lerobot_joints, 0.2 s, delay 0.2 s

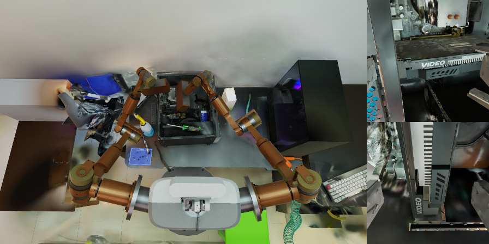R joints 160 -104 -104 -48 41 95 131, 508 93 174, -4 41 -91, -100 -7 1, 55. L joints 32 101 -79 -80 -31 120 -52, 540 176 220, 3 -25 -97, 7 -97 25, 64. Camera -2 42 1373, 31 0 -95, 1 -100 0
{"right_j1.pos": 160.1, "right_j2.pos": -104.1, "right_j3.pos": -104.3, "right_j4.pos": -47.7, "right_j5.pos": 40.8, "right_j6.pos": 95.2, "right_j7.pos": 130.7, "right_grip.pos": 65, "left_j1.pos": 31.7, "left_j2.pos": 100.8, "left_j3.pos": -79.4, "left_j4.pos": -79.7, "left_j5.pos": -30.7, "left_j6.pos": 119.7, "left_j7.pos": -51.6, "left_grip.pos": 76}

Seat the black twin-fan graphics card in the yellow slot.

{"right_j1.pos": 160.3, "right_j2.pos": -103.5, "right_j3.pos": -103.9, "right_j4.pos": -49.2, "right_j5.pos": 41.1, "right_j6.pos": 96.7, "right_j7.pos": 131.3, "right_grip.pos": 64, "left_j1.pos": 31.7, "left_j2.pos": 100.8, "left_j3.pos": -79.4, "left_j4.pos": -79.7, "left_j5.pos": -30.7, "left_j6.pos": 119.7, "left_j7.pos": -51.6, "left_grip.pos": 77}
